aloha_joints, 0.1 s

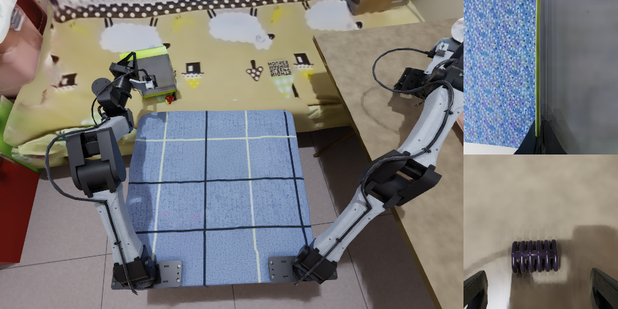R joints -39 136 149 -58 -10 -9, 489 -588 312, 65 -31 -69, -43 -90 0, 74. L joints 12 138 94 58 26 91, 654 289 291, 94 -26 22, 25 7 -97, 2. Camera -1 -6 865, 44 -3 -90, -4 -100 2
[0.201, 2.408, 1.648, 1.007, 0.462, 1.592, 0.02, -0.681, 2.373, 2.601, -1.009, -0.168, -0.164, 0.76]

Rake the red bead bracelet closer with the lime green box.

[0.157, 2.251, 1.740, 0.713, 0.534, 1.430, 0.00, -0.672, 2.426, 2.595, -0.959, -0.171, -0.172, 0.76]
